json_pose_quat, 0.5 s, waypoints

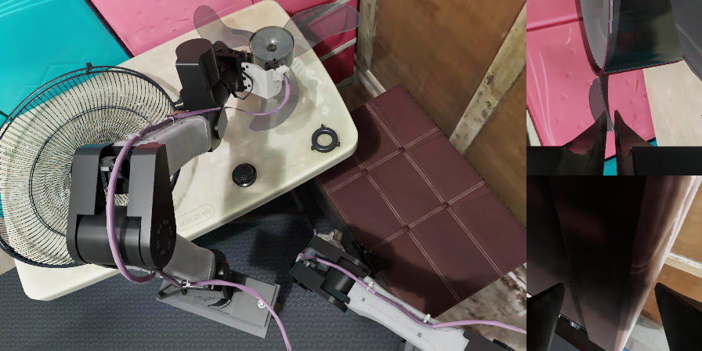R 182 -67 331, 63 -60 -50, 37 -33 87, 87. L 442 343 859, 93 8 -37, -37 -1 -93, 7. Camera -1 2 1473, 30 26 -92, 30 -94 -17
{"right": {"position": [0.182, -0.067, 0.331], "rotation": [0.462, 0.793, 0.346, 0.196], "gripper": 0.087}, "left": {"position": [0.442, 0.343, 0.859], "rotation": [0.417, -0.605, 0.564, -0.376], "gripper": 0.007}}

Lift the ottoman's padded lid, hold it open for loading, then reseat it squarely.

{"right": {"position": [0.201, -0.074, 0.339], "rotation": [0.465, 0.793, 0.343, 0.195]}, "left": {"position": [0.406, 0.333, 0.948], "rotation": [0.447, -0.609, 0.528, -0.388], "gripper": 0.000}}
